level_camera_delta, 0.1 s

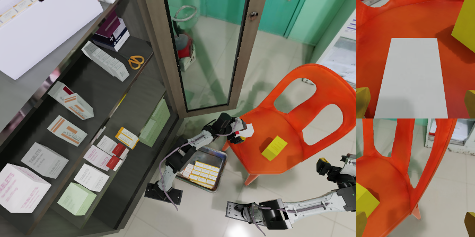R 556 948 180, 22 55 80, 97 -4 -24, 94. L 233 1176 418, 85 52 11, 14 -1 -99, 87. Camera 1257, -10 91 40, 99 11 0

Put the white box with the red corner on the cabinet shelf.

R500500500 L500500500500500500487
